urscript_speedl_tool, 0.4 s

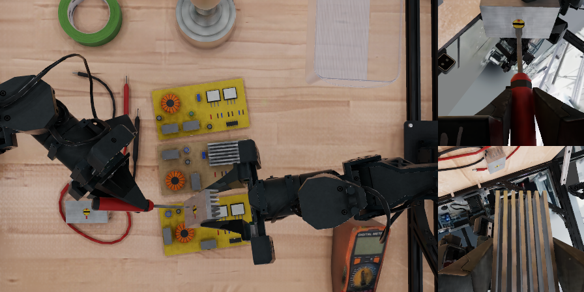R 1 536 -80, -95 24 -18, 9 -34 -94, 44. L -100 499 -68, 71 12 -69, 46 -82 33, 17. Camera 704, 4 100 3, 100 -4 0

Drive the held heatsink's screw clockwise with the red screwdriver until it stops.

speedl(in_tool([0.000, 0.000, 0.000, 0.00, 0.00, 0.00]), a=5) # right
rq_move(255) # right
speedl(in_tool([0.012, -0.001, 0.017, 0.03, -0.01, 0.02]), a=5) # left
rq_move(255) # left
